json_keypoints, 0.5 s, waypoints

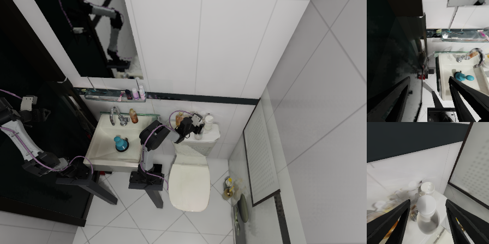R 380 -547 239, 71 -61 -34, -65 -76 1, 64. L 217 324 494, 74 0 -67, 0 -100 0, 72. Camera -338 -482 1302, 56 4 -83, 7 -100 0
{"right": {"points": [294.4, -473.7, 280.4, 407.5, -514.8, 239.2, 352.8, -579.0, 239.6]}, "left": {"points": [127.9, 324.5, 574.4, 217.1, 278.3, 494.2, 216.9, 370.4, 493.8]}}

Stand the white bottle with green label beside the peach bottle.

{"right": {"points": [294.0, -474.8, 276.9, 407.6, -513.8, 234.5, 353.4, -579.4, 235.3]}, "left": {"points": [127.9, 324.5, 574.3, 217.1, 278.6, 494.2, 217.0, 369.8, 493.7]}}
